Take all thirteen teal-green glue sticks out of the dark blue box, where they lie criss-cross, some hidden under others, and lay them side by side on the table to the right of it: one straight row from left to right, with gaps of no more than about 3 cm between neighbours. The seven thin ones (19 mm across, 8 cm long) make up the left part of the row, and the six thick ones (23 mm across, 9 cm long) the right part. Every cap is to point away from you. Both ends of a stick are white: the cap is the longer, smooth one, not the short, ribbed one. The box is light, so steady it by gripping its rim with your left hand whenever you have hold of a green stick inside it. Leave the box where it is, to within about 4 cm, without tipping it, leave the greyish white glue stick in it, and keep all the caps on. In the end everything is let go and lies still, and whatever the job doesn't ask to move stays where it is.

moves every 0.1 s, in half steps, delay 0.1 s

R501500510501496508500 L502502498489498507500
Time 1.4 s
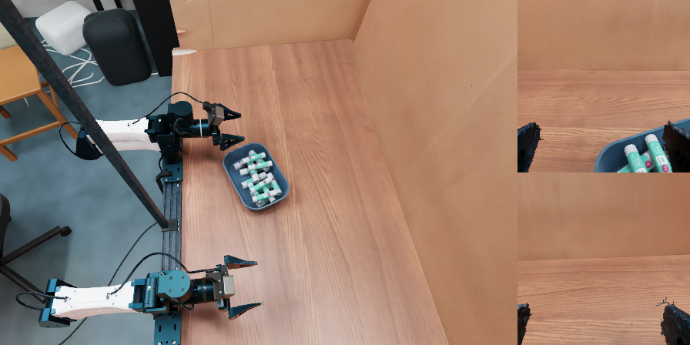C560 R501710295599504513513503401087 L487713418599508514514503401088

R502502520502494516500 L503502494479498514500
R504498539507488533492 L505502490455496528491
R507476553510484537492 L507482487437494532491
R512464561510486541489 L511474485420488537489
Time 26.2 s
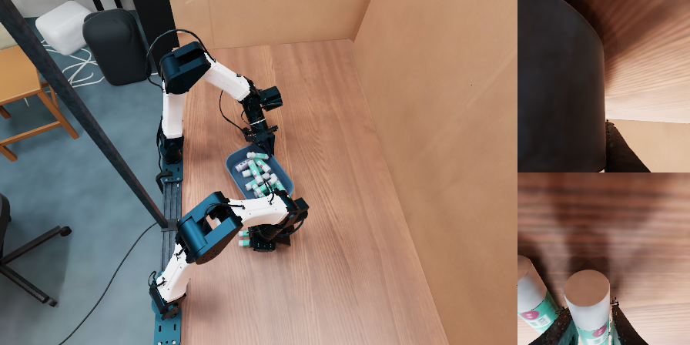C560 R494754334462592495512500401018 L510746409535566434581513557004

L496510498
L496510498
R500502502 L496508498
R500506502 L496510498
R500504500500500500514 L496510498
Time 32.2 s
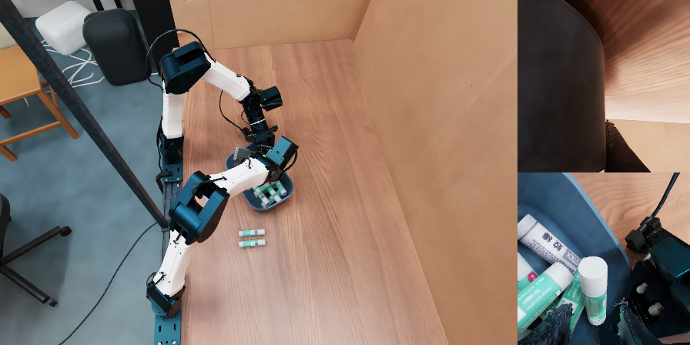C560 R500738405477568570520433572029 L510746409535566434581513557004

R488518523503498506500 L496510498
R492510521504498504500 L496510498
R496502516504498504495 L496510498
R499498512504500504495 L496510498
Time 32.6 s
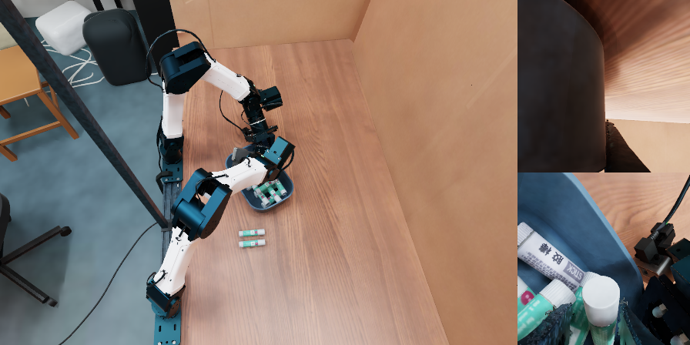C560 R498741408475568569520433572029 L510746409535566434581513557004

R501498510504500504490 L496510498
R499498508504500504490 L496508498
R499500506502500504490 L496510498
R500504504502500504491 L496510498
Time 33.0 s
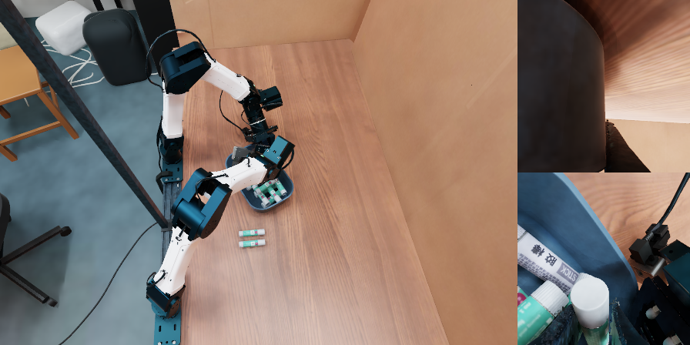C560 R498741409475567570520432571019 L510746409535566434581513557004

R500502504502500504495 L496510498
R498502504502500504495 L496510498
R489482493502500504495 L496508498
R480460482502500504505 L496510498
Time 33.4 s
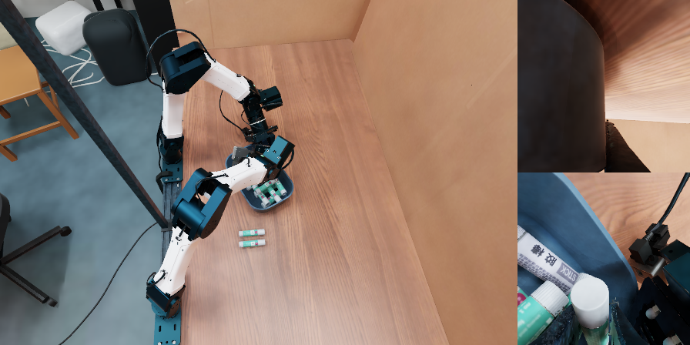C560 R498741409475567570520432571018 L510746409535566434581513557004

R486432460502500502500 L496510498
R495404447 L496510498
R508400433501530494500 L496510498
R519404424495560487500 L496510498
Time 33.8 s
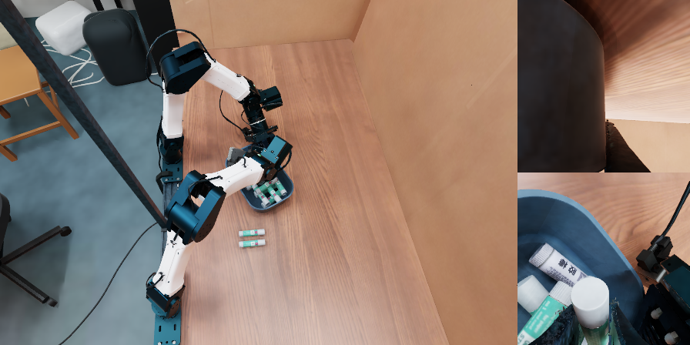C560 R495736403474569567523436574018 L510746409535566434581513557004

R524432414483590490500 L496510498
R530456415474606496500 L496508498
R529482412468616501500 L496510498
R527494408465620505500 L496510498
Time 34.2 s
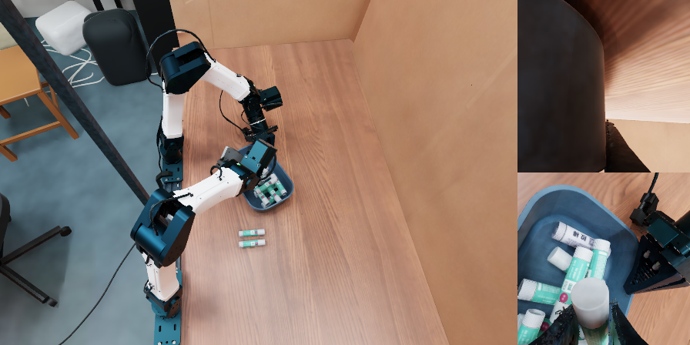C560 R496728389504577564547442567018 L510746409535566434581513557004

R535490409467624507500 L496510498
R544480416471624505500 L496510498
R546470418475626506500 L496510498
R551460429482626502500 L496510498
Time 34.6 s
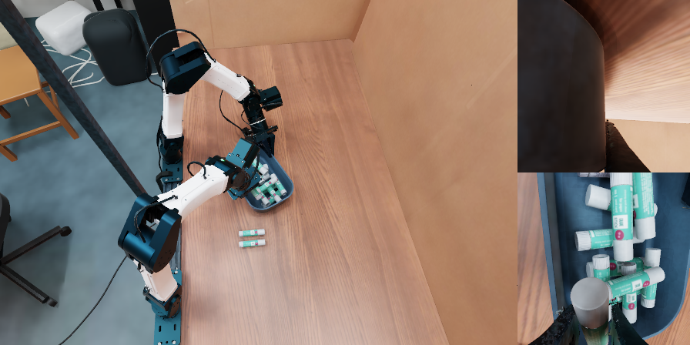C560 R495731372525592529582464544018 L510746409535566434581513557004

R543472428483624508500 L496510498
R535482425485622513500 L496510498
R531482429490622517500 L496510498
R531482429494622518500 L496510498
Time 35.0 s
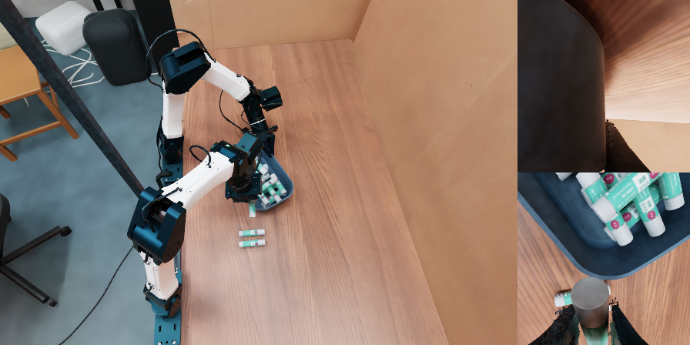C560 R496729357523597494597477496018 L510746409535566434581513557004

R527486430498622522500 L496510498
R519494431501620526500 L496508498
R509512429505618531500 L496510498
R497528425505616535500 L496510498
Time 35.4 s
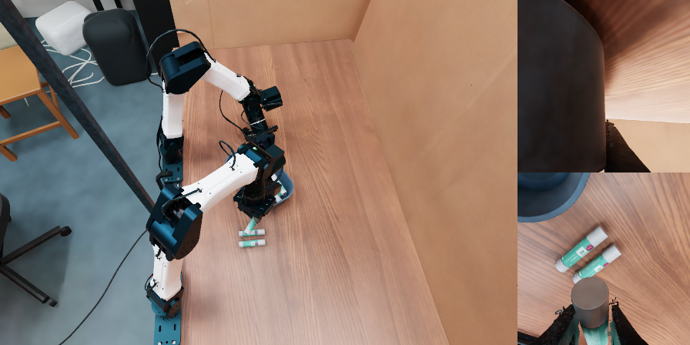C560 R499728342500597476580486442018 L510746409535566434581513557004

R495550425506614539500 L496510498
R489570425506612543500 L496510498
R489590447507592537500 L496510498
R491598473507572527500 L496510498
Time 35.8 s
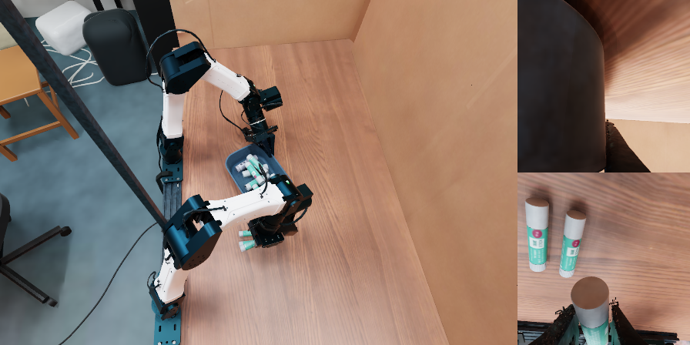C560 R499737327470594486535497406018 L510746409535566434581513557004

R486580499506542517500 L496508498
R483560512505522513500 L496510498
R495540514502510504500 L496510498
R503532508500506498500 L496510498
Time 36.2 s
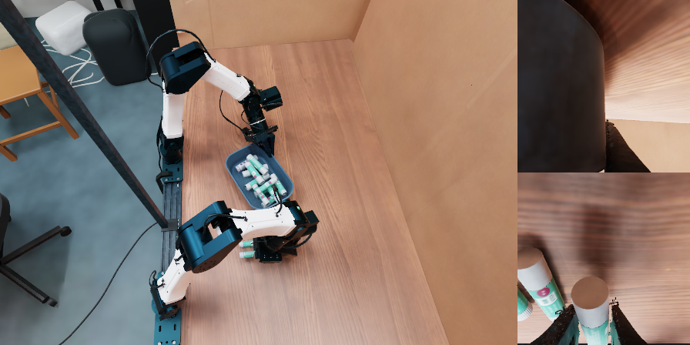C560 R498750325461592495514500401018 L510746409535566434581513557004

R502520504 L496510498
R498510502 L496510498
R498504502 L496508498
R498504502 L496510498
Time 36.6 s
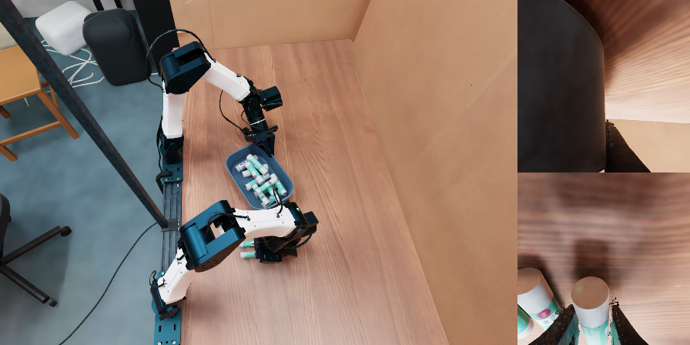C560 R499753326462592495512500401018 L510746409535566434581513557004

R498504502 L496510498
R498504500 L496510498
R498504500 L496510498
R498504500 L496510498
L496510498
L496510498
L496508498
L496510498
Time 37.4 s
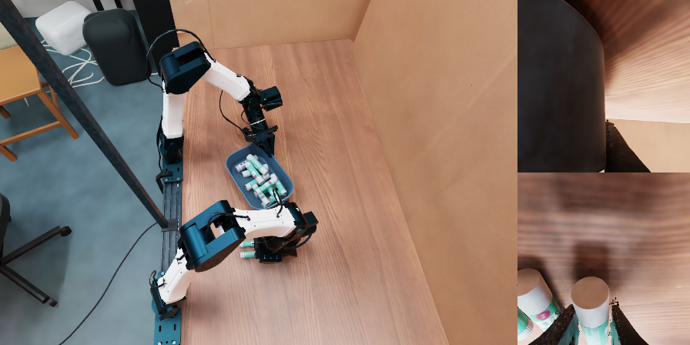C560 R499753326462592495512500401018 L510746409535566434581513557004

L496510498
L496510498
L496510498
R500506502 L496510498
R500510502 L496510498
R500510500500500502514 L496508498
R498504500500500502508 L496510498
L496508498
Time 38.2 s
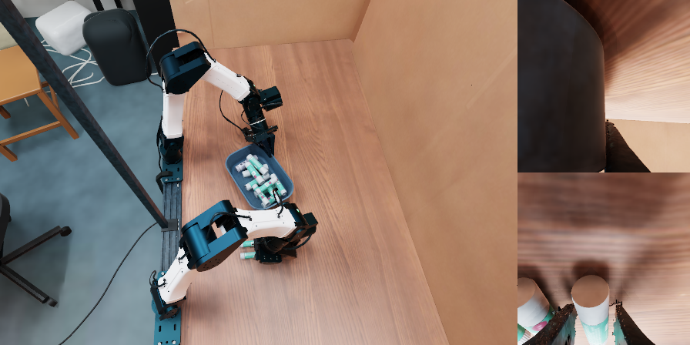C560 R498755326461592495512500401026 L510746409535566434581513557004

L496510498
L496510498
L496510498
L496510498
R511466509503500494500 L496508498
R523436514505500490500 L496510498
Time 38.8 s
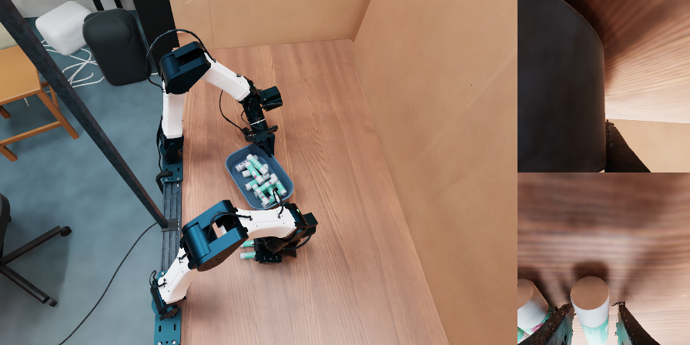C560 R498755325461592495512499401026 L510746409535566434581513557004

R525408516507498487506 L496508498
R528390519508498483506 L496510498
R523374552511486473505 L496510498
R526368589512476461500 L496510498
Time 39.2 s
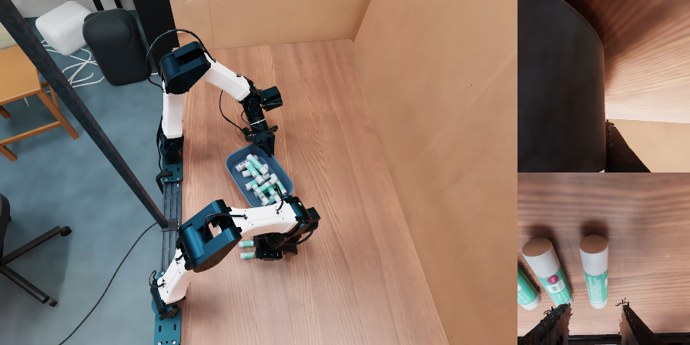C560 R498744327460591494513499401032 L510746409535566434581513557004

R526390627515464453500 L496510498
R526410643513458449500 L496510498
R528438645515456449500 L496510498
R532462646517454449500 L496510498
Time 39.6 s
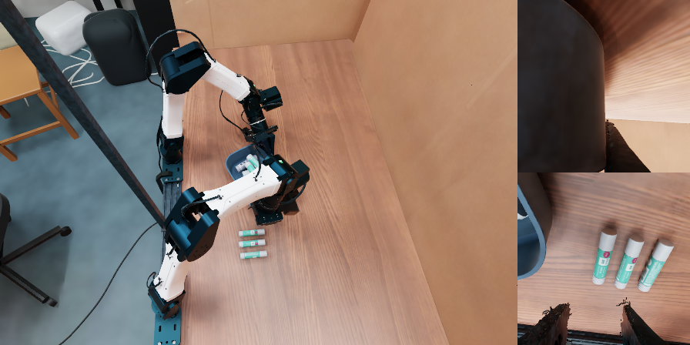C560 R500729349481598496534503406033 L510746409535566434581513557004

R531490642517456453500 L496510498
R527502637516456455500 L496508498
R523522599511468467500 L496510498
R520540560504478476500 L496510498
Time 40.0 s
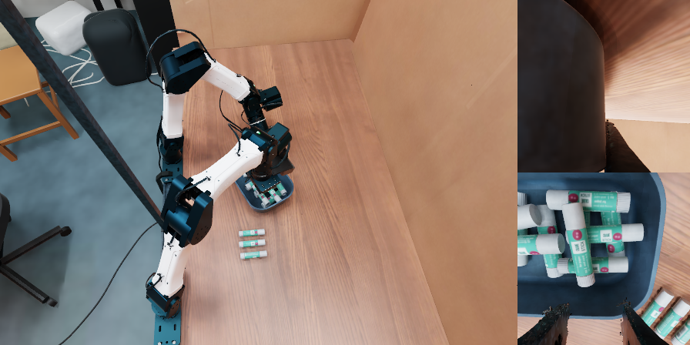C560 R503729374504600507556504417033 L510746409535566434581513557004

R520544522499490486500 L496510498
R514548497495494491500 L496510498
R509532491492496495500 L496510498
R509514491494498495500 L496510498
